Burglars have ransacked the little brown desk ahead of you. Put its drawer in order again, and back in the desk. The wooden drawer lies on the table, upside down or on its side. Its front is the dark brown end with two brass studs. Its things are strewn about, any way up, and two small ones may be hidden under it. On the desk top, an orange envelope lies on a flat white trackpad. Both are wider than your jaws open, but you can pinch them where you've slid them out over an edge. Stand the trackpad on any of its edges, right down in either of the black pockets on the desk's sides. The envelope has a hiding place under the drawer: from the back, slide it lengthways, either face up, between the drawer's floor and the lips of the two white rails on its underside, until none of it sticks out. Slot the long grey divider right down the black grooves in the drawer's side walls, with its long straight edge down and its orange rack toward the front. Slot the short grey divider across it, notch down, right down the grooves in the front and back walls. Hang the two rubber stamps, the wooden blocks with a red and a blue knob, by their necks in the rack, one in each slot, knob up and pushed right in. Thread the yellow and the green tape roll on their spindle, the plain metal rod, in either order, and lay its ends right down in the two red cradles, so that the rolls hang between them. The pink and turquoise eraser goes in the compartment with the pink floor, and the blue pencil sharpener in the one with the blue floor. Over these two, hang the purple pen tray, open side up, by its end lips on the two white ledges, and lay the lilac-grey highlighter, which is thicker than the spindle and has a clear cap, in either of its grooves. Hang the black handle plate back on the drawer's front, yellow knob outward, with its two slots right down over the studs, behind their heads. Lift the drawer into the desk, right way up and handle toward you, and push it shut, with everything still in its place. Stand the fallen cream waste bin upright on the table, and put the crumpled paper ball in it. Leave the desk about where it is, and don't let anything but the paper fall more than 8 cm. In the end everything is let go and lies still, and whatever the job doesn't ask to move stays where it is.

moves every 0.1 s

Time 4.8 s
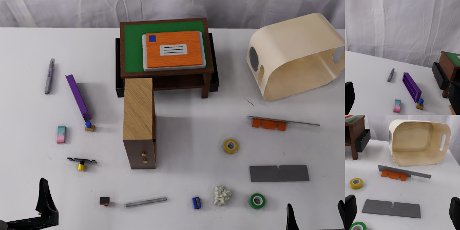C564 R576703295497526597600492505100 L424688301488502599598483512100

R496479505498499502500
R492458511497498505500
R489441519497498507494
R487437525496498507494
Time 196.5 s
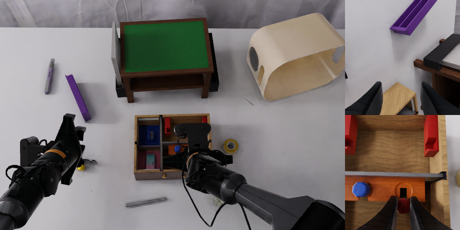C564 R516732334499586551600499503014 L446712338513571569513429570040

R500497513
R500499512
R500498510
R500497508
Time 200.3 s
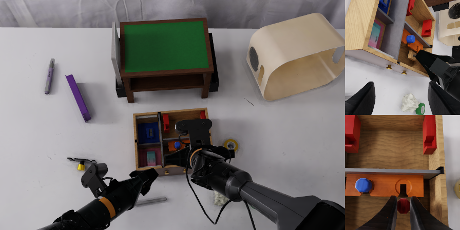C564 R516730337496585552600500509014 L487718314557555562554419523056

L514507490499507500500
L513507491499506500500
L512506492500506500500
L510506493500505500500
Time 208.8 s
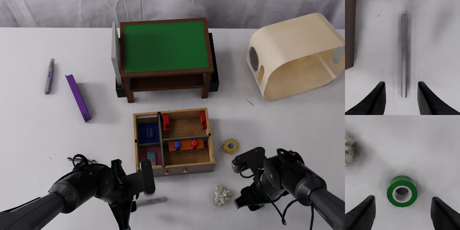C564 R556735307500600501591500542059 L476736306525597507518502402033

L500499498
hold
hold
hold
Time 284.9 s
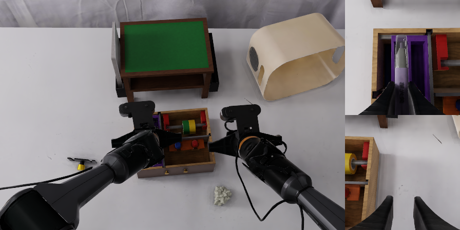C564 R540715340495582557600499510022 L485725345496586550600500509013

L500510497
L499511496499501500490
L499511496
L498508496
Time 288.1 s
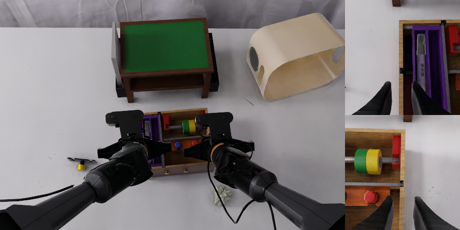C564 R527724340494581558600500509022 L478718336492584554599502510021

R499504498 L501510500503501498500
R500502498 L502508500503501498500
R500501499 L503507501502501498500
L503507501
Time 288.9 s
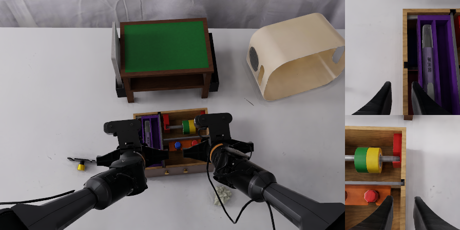C564 R526725340495581558600500509022 L477724335493583556599501511021

L503502501
L503500502
L503500502
L503500502
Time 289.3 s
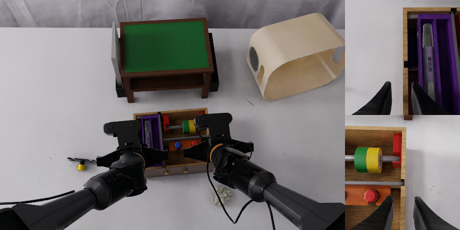C564 R526725340495581558600500509022 L477725335493582556599501510021

L503500502
L502500502
L502499501
hold
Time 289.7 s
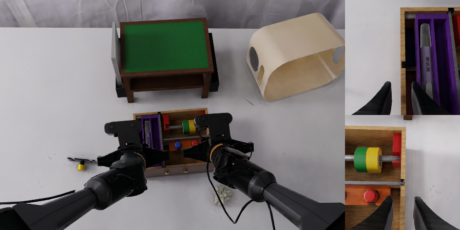C564 R527725340495581558600500509022 L478725335494582556600500510021

hold
R500505500 L501504501501500500494
R500510499 L501508501501500500494
R500509499 L501508500
R499510498 L500509499
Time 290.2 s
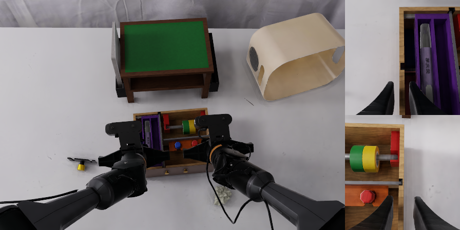C564 R527727340496581558600499508022 L478727336494582557600500510016

R498510498 L500509499
R498511498 L500509498
R498511498 L500509498
R498511498 L500510498
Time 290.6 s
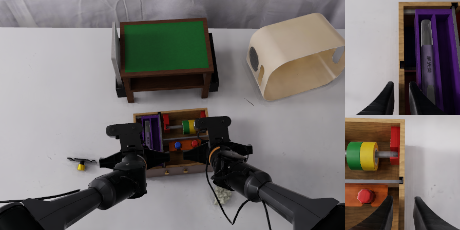C564 R527729340496581558600499508022 L478729336494582557600500510016

R498511498 L500510499
R499508498 L499508498
R499505497 L499504498
R499503497 L499502498
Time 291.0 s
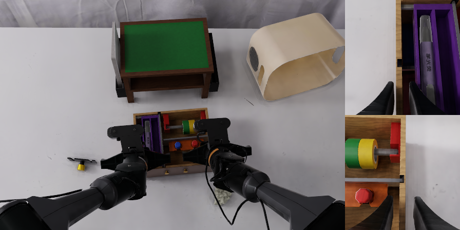C564 R527732340496581558600499509022 L479731336495582557600499509016

R499503497 L499501498
R499503498 L499501498
R499503498 L499502499
R499502498 L499501499
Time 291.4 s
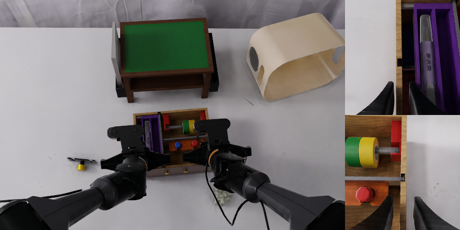C564 R527732340495581558600500509022 L479731335495582557600499509016

hold
hold
R500500500499500500478 L499500499500500500484
R500500500500500500478 L499500500500500500484
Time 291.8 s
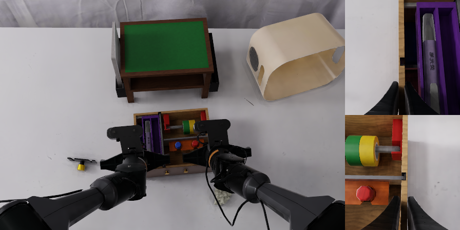C564 R527732340495582558600500509007 L478732335495582557600500509006

R500500500500500500492 L500500500500500500494
R499500500500500500495 L501500500500500500494
R499500500500499500495 L501500500500500500494
R500500500500499500495
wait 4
R500491501 L500491501
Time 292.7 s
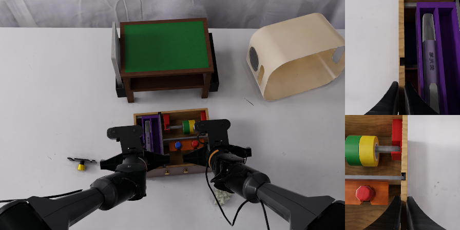C564 R527732340495582558600500509006 L478732335495582557600500509006

R501482502500500500495 L499483502
R499472506499500500495 L498472507499501500494
R498463511498501500495 L496463513498501500494
R497453519497501500495 L496453522498502499494
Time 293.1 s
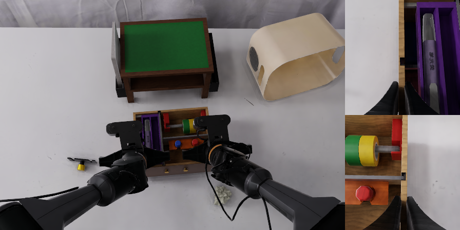C564 R527730339495584554600500509006 L478729335494584554600501509007

R496448523496502500495 L495447527497502499494
R497453524496502500495 L495453528497502499494
R496461523497501500495 L495460527497502499494
R497475519 L495474521
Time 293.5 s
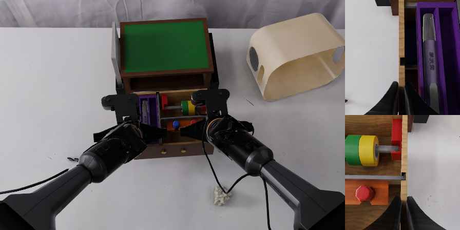C564 R525716347497587549600500507006 L476715344495587548600501508007

R498484515 L497484516
R500489513 L498489513
R500489513 L499490514
R500488514 L499489514
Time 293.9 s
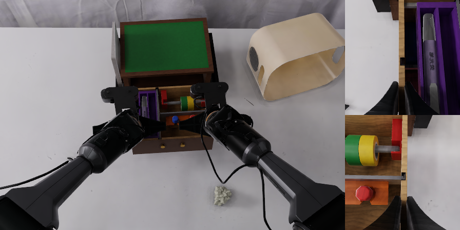C564 R525716350497588547600500506006 L476715347496588547600501507007

R500488512 L499488512
R499487509 L499488509
R500487506 L499488506
R500487505 L499488506
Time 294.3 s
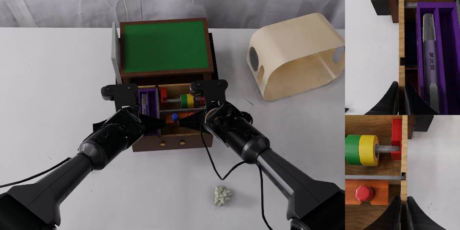C564 R525716352497588547600500507006 L476715348496588547600501508007

R500488505 L499488506
R500488505 L500489505
R500490504 L500491504
R500492503 L500493503
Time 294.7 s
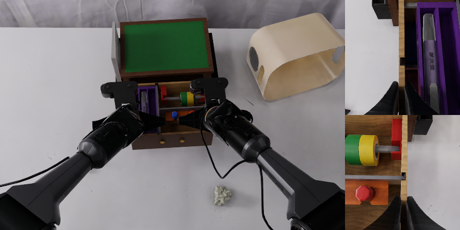C564 R524715352497588548600500506006 L476714349495588547600501507007

R500494502 L500495502
R500495501 L500496501
R500496501 L500497501
R500497501 L500498501
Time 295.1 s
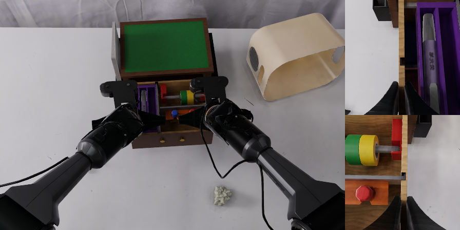C564 R524714353497587548600500507006 L476713350496588548600501507007

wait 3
R500499502 L500499502
R500499504 L500499504
R500499506 L500499506
R500500507 L500500507
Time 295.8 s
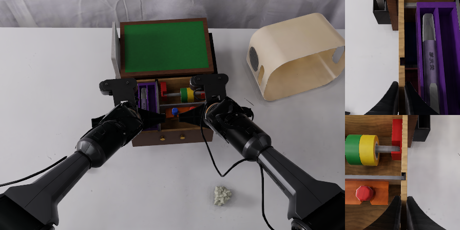C564 R524712354497587549600499507006 L476712350496587549600500508007

R499502507 L499501507
R500504507 L500503507
R500506504 L500505505
R500506502 L500505503
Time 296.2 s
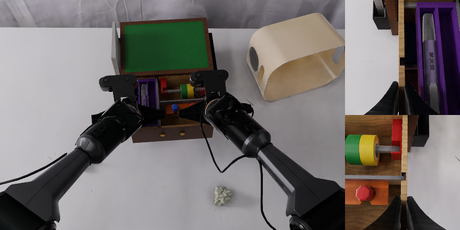C564 R524711356497587550600499507006 L476711352497587549600499507007

R499506501 L499505501
R499506501 L500505501
R499506501 L500505501
R499506501 L500505501
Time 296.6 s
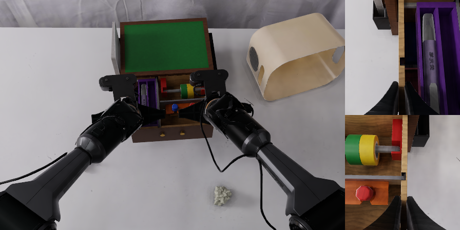C564 R524712356497587550600499507006 L476711353497587549600499508007

R500506500 L500504501
R500504500 L500503500
R499503500
R500502499
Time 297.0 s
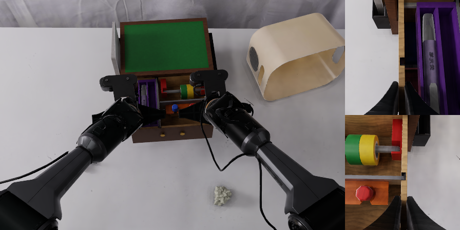C564 R524713356497587549600499507006 L476712353496587548600500508007

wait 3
R500498499 L500497500
R500495499 L499495500
R500494499 L500494500
R500493500 L500494500
R501491500 L501493500
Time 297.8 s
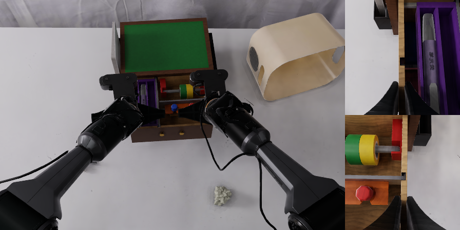C564 R524712356496587549600500507006 L475711353496588548600501507007

R501492500 L501494500
R501494500 L501494500
R500495501 L500495501
R500495502 L500496502
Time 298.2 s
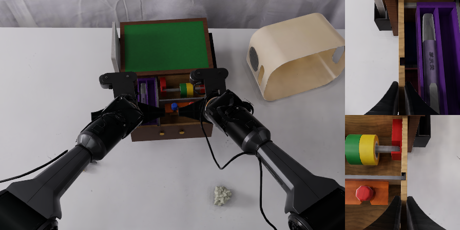C564 R524711357496587549600500507006 L475710353496588548600501507007

R501496504 L500497504
R500496506 L500497505
R500497506 L501497506
R500497506 L501497506
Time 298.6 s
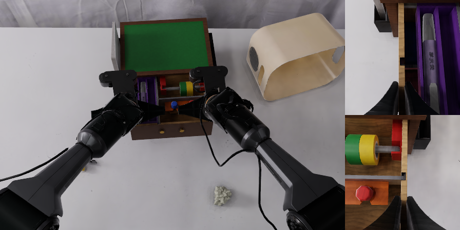C564 R524711358497587549600500507006 L475710354496588548600501508007

R500497505 L501498506502500500494
R500498504502500500495 L501499505
R500499504 L502499504503501499494
R499500504503500500495 L502500505504501500494
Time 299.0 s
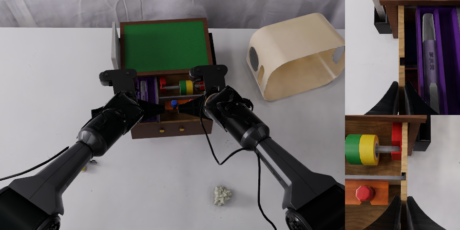C564 R524711359496587549600500507006 L475710355496588548600501508007

R499499504 L502500505504501500494
R499499503 L502499504503501499494
R500498502 L502499503
R500498501 L502498502
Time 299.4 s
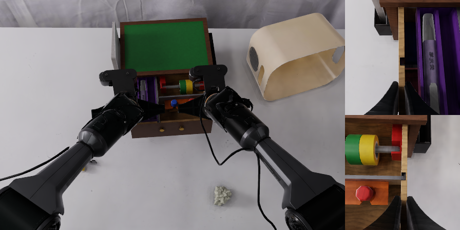C564 R524712359496587550600500507006 L475711356496587549600500508007

L502498502
L502498502
L502498501
L502498501
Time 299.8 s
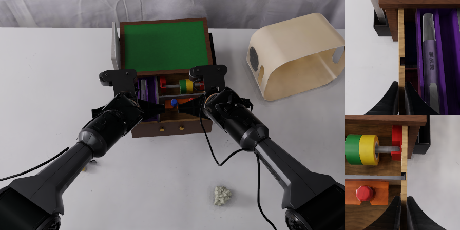C564 R524712360497586551600500507006 L475711356496587550600500508007

L502498501
L502498500
L502498500
L502498500
L501498500
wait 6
R500500501 L500500501
R499501501502500500495 L500501502502500500494
R499502502 L500502502
R499503503503500501495 L500503502503500500494
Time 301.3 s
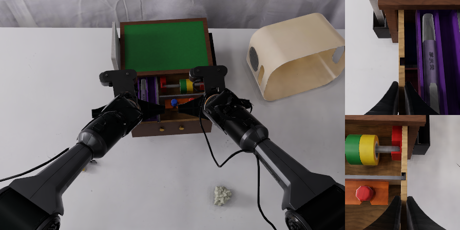C564 R524712360497586552600500507006 L475711356496586551600500507007

R499502503503500500495 L500503502503500500494
R499503503504500500495 L499503502503499500494
R499503502503500500495 L499503502503499500494
R499503503503499500495 L499503502503499500494
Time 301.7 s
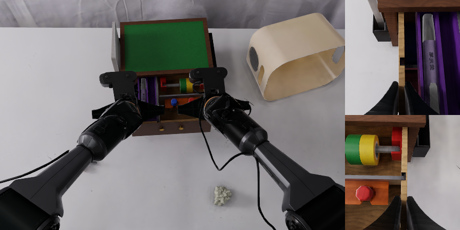C564 R524713360497584555600500506006 L475712357497584554600500507007

R499504504503499500495 L499504503
R499504504 L499504504502499500494
R499504508502500500495 L498504508
R500504513 L498504512
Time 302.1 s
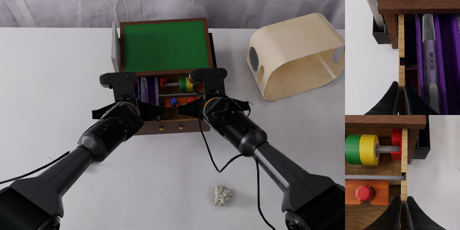C564 R524713361497583556600500506006 L475713358496583556600500506007

R499503520 L498503518
R499502526 L498503524
R499502528 L497502526500499500494
R499501526 L498502524
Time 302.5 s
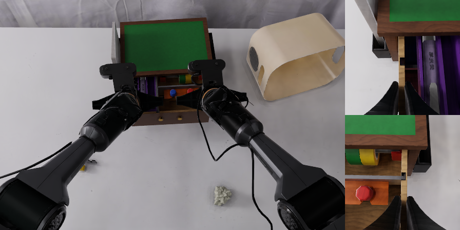C564 R523714368497582557600500506006 L474713366496582558600500506007

R500501519 L499502517
R500501516 L499502514
R500502514 L499502512
R499501514 L499502512
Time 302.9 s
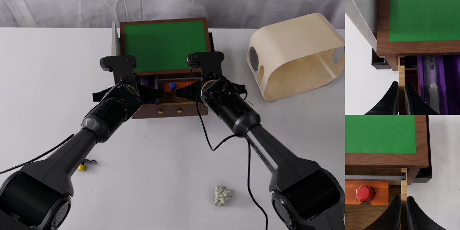C564 R523714373497582557600500506006 L474713370496582558600500506007

R500502512 L499502509
R500501511 L499502509
R500501511 L499502509
R499502512 L499502509
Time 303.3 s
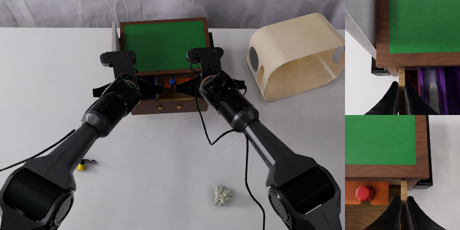C564 R523714376497582557600500506006 L474713373496582558600500506007

R500502510 L499502508
R500501507 L500502505
R500502505 L500502502
R500502504 L500502501
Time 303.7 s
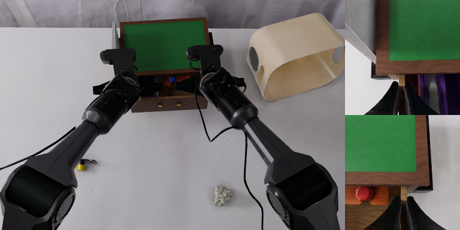C564 R523714377497582557600500506006 L474713375496582558600500506007

R500502503 L500502501
R500502503 L500502501
R500502503 L500502501
R500502502 L500502500
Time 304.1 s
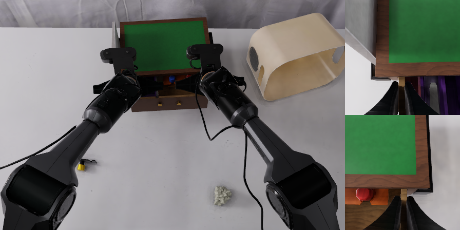C564 R523714378497582557600500506006 L474713375496582557600500507007

L500502499
L500502499
L499502499
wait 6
R499501500501499500514 L500501499500500500514
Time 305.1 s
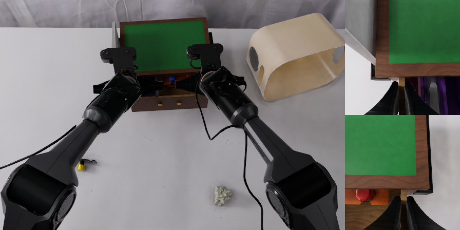C564 R523714378497582557600500507007 L474713375496582557600500507008

R499501500501499500512 L500501499500500500507
R499501499500500500510 L500502499
R502504495498503501500 L498506497
R503498491497504500500 L498500492
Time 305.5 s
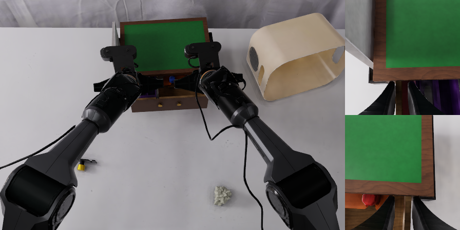C564 R522713379495580559600499510019 L475711376498581559600498506013

R502492488498503500500 L499493489
R503481482 L498483482
R503474479 L497477477497499501500
R511479472496500500500 L488482470495501502516
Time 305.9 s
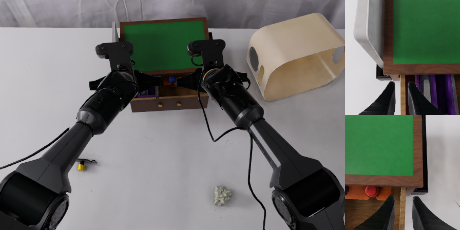C564 R523705376495580560600500508019 L473703373498580560600498507017

R519488467495499499500 L480491464493503502516
R521497467494498499500 L477500464492503502508
R526501467493498499500 L473508465492503502518
R528502467493498500500 L471512464492503502517
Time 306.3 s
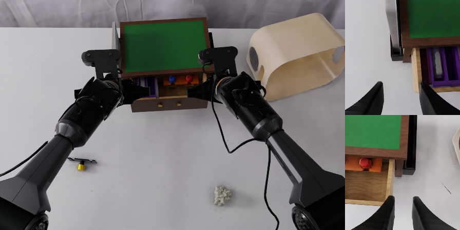C564 R530701365495583556599498512019 L467700362499583555600499503041

R528501467494498500500 L472514464492504502508
R528500466494498500500 L474519466493504501516
R528500466494497500500 L476523468493504501515
R527501466494497501500 L477526469494504501507
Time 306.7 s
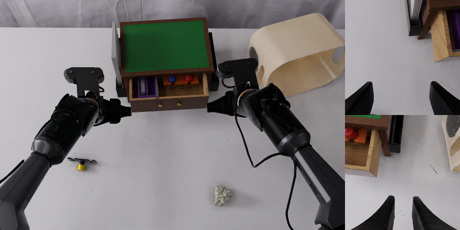C564 R538700356494585552599498515019 L458703352500586550600500499060

R528501465494497500500 L479530471494504501513
R528502464493497500500 L480533472494503501513
R527502464493497500500 L481534474495503500506
R528503463493497500500 L481536474495503500512
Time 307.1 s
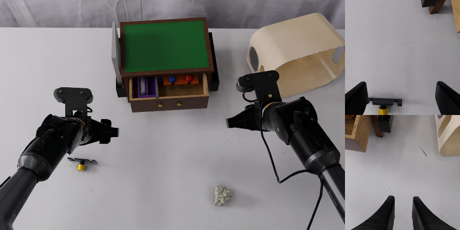C564 R549698344492587548598498520019 L450713342502589545600501494075

R527503462493497500500 L482537475495503500511
R525503464493498500500 L484535477495503500505
R517504473494499501500 L489525483496502500500
R508505484495500501500 L491522486497501500511
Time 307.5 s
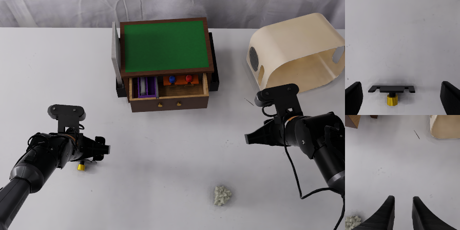C564 R557697336491589545597498523019 L446722337503591542600500492083

R502505491496500501500 L492520487497501500511
R500506494496501501500 L492521486497501501505
R500506494496501501500 L494519487497501501500
R500505494497501501500 L495518489497501500500
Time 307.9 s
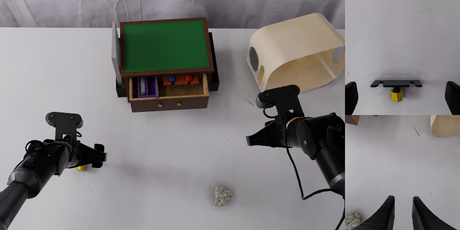C564 R557697335491590543597498524019 L443727334503591541600501490093

R500505495497501501500 L495516490497501500500
R500504496497501501500 L495515490497500500500
R500503497 L496516489496500500500
R500502498 L496516489496500500500
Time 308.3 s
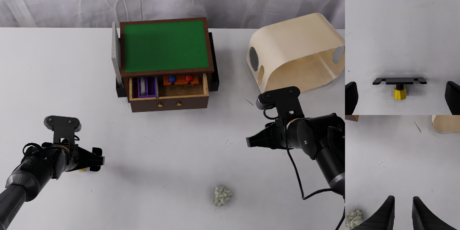C564 R557697334491590542597500523019 L442728333504591541599501489093

L496516490496500500500
L497515491496500500500
L498513492496500500500
L499511492496499500500
